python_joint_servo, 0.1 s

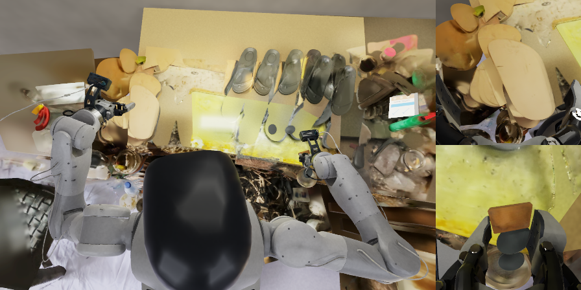R joints 9 12 -33 -119 -13 10 48, 343 -413 19, 42 7 -91, 20 -98 1, 43. L joints 91 -50 -109 -126 36 -4 -74, 455 337 259, 79 -22 -57, -29 -96 -4, 126. Camera 20 -45 1132, 30 1 -95, 5 -100 0
right.servo_j([0.157, 0.204, -0.572, -2.070, -0.233, 0.177, 0.833])
right.gripper.move(0.043)
left.servo_j([1.583, -0.876, -1.910, -2.205, 0.620, -0.078, -1.287])
left.gripper.move(0.126)

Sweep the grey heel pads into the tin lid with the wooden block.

right.servo_j([0.132, 0.308, -0.546, -2.119, -0.260, 0.151, 0.851])
right.gripper.move(0.028)
